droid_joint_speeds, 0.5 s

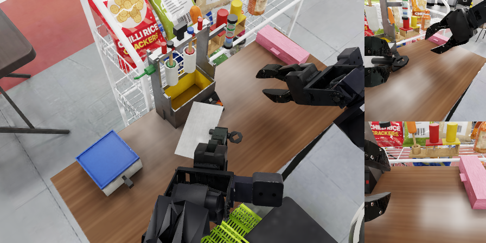R joints -4 -37 53 -130 -102 -61 -55, 416 -168 101, 71 0 -71, -71 -1 -71, 43. L joints -26 69 -61 -132 -28 7 -24, 358 41 155, 39 -71 -59, -47 40 -79, 13. Camera 178 310 774, 38 -31 -87, -65 -76 -1

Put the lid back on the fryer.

[0.00, 0.00, 0.00, 0.00, 0.00, 0.00, 0.00, 0.54, -0.49, -0.43, -0.19, 0.48, -0.60, -0.79, -0.29, 1.00]
